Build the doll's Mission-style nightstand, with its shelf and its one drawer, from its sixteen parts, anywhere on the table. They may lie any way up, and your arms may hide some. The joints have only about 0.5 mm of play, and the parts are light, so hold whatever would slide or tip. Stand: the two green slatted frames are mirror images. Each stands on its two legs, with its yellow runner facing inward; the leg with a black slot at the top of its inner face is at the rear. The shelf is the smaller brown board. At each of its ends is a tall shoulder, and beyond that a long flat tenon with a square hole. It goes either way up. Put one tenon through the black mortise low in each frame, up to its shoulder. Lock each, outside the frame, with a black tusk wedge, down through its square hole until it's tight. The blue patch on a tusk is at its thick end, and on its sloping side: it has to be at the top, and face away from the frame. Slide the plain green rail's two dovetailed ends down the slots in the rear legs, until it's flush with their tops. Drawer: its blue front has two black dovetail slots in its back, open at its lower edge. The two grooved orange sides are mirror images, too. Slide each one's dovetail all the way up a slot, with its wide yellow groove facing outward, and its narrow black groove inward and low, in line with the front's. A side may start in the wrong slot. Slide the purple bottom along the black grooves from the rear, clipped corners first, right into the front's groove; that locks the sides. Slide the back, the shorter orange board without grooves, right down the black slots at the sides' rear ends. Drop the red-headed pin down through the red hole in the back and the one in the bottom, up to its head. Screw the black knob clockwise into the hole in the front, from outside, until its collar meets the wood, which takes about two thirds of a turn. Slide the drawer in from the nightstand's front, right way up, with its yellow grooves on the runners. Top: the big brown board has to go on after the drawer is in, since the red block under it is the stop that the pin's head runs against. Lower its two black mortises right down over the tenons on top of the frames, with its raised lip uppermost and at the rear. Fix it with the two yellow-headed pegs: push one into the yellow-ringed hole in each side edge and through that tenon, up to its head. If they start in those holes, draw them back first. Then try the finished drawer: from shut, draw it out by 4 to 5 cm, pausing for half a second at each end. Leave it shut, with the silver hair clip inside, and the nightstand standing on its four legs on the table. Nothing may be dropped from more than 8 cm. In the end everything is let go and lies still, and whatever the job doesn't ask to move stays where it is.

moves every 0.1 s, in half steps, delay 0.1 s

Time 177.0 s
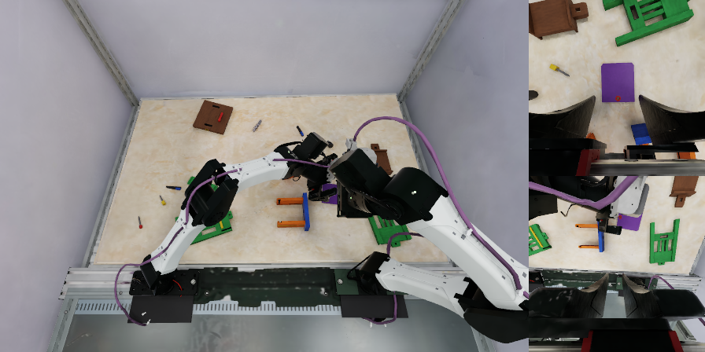C561 R550659314495587549600505501026 L554705349576564489484502401088

L489532498
L488536497
L486540496495500504500
L483542496494500506500
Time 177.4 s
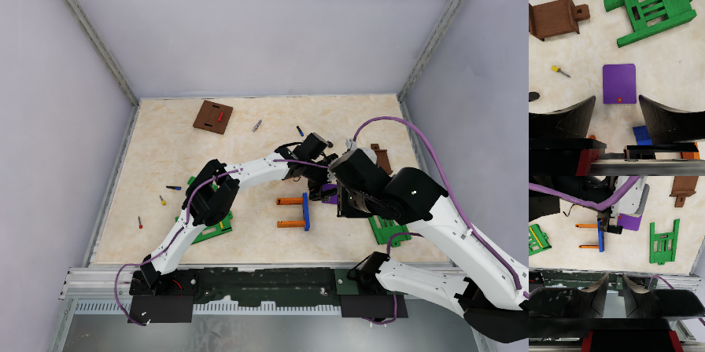C561 R550659314495587549600505501026 L555705350577563490484504401088

L483538496494500506500
L484534494494500506500
L484528494495500504500
L484524494495500504500
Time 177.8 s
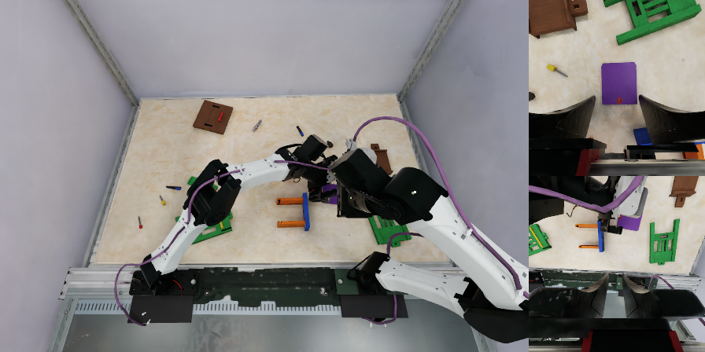C561 R550659314495587549600505501026 L555707350577563490484503401088

L484524494495500504500
L483524493494500506500
L486520493495500504500
L492512494
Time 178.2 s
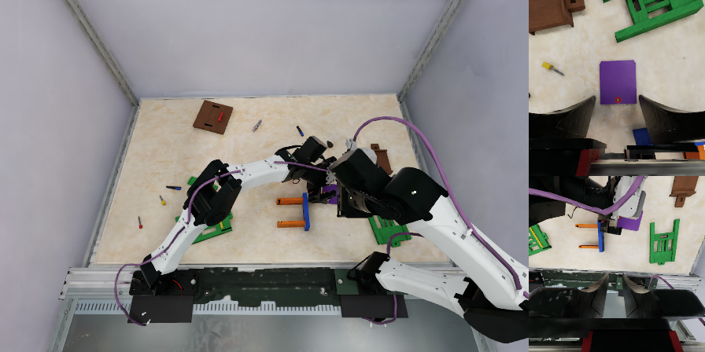C561 R550659314495587549600505501026 L554710349576564489484502401088

L495506497
hold
hold
L498500499499500502478
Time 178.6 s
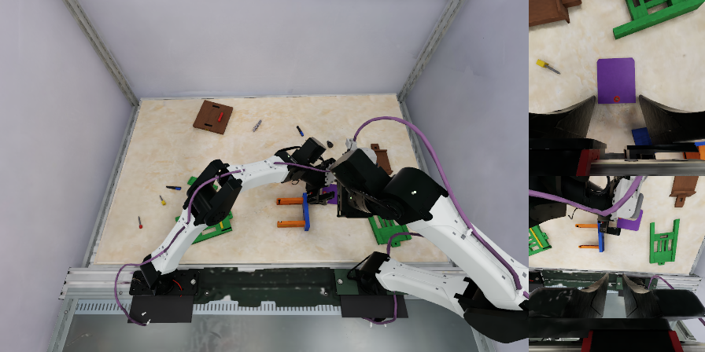C561 R550659314495587549600505501026 L554710349576564488484501401088

L498500499499500502478
L497500501499500502484
L497500501499500502489
L497500501499500502489
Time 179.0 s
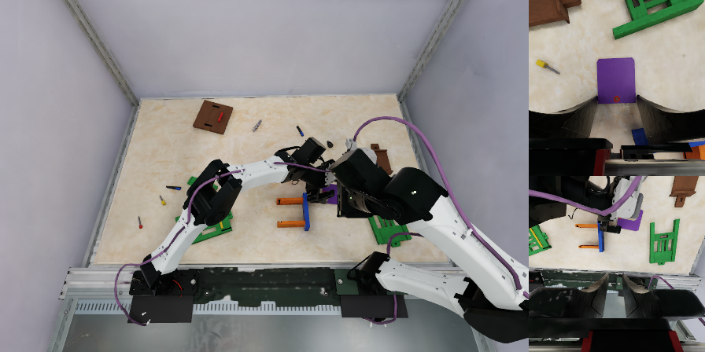C561 R550659314495587549600505501026 L554710349576564488484501401077

L498500499499500502489
L498482499
L498462499
L498446499
L498430499
L502432501
L507436504504500493490
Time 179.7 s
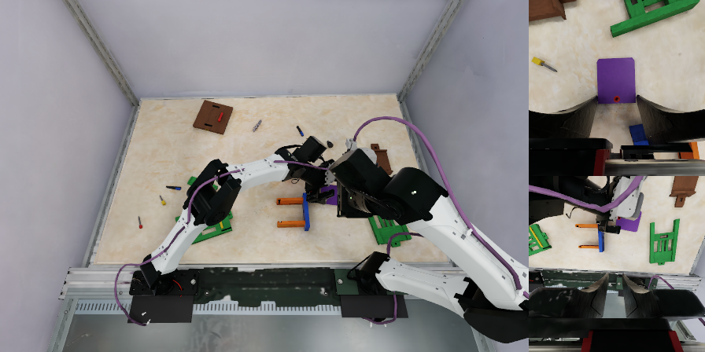C561 R550659314495587549600505501026 L552709347573567486483497401077

L510438507506498492490
L512438508507498490490
L512438508507498490490
L512440508507500490490
